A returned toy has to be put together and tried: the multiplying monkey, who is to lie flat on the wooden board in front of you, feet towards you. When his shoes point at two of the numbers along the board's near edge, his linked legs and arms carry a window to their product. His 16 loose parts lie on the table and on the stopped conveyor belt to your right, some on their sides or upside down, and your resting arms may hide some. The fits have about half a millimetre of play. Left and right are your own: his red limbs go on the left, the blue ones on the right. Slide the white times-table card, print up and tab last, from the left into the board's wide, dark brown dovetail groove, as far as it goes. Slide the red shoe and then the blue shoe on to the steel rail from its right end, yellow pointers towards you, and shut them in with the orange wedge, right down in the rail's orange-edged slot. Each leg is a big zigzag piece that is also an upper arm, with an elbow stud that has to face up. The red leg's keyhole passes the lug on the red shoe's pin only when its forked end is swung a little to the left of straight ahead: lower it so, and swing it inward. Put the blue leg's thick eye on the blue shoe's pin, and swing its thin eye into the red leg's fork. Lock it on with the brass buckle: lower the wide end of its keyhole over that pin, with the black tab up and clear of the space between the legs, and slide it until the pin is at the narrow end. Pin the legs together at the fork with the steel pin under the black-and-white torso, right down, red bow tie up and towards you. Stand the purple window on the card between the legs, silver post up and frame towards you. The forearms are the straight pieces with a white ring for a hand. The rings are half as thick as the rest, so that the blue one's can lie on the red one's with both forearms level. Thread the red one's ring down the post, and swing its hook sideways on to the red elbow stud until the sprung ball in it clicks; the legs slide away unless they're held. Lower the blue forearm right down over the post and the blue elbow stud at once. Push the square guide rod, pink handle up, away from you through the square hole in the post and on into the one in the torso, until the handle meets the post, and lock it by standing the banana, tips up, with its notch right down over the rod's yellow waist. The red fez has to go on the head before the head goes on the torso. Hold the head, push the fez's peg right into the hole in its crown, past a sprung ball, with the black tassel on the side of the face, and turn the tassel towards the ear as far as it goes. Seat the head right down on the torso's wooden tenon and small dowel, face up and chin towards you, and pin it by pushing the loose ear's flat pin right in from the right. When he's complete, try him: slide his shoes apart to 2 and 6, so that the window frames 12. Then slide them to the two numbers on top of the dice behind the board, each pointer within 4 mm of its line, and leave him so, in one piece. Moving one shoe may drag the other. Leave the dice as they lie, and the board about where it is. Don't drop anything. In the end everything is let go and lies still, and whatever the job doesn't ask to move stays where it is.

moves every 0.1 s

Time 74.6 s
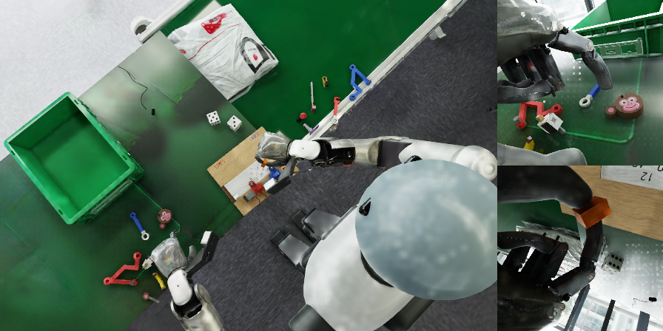C580 R511780301476597496409479535011e610752303 L445772236501597524566517427057e491743150

R515504498484506506493
R514504499485506507493
R514504498485507507493
R515504498485507507493
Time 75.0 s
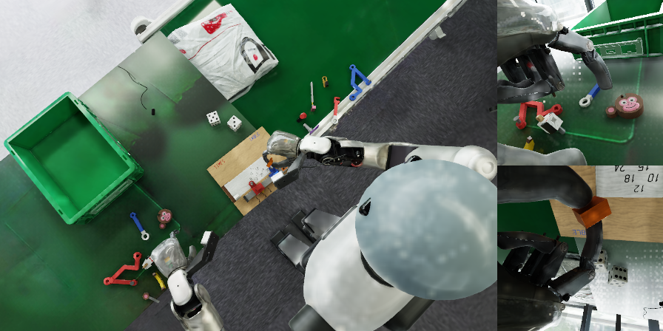C580 R516780301464590478415478548011e618755299 L445772236501597524566517427057e491743150

R515504498485507507493
R514504498485506507493
R514504498485506507493
R514504499485507506493
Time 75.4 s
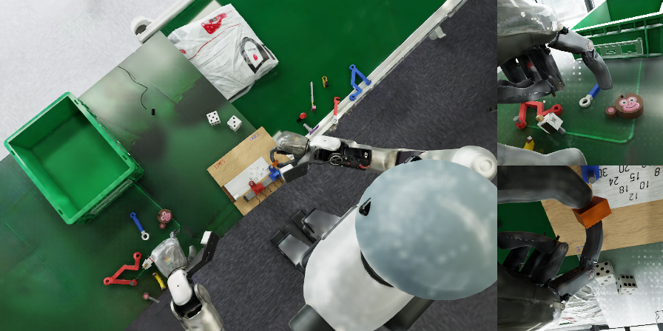C580 R521780301451579463423480561011e625757293 L445772236501597524566517427057e491743150

R514505498485507506493
R514504498485507507493
R513506497484507507493
R513509497484506507493
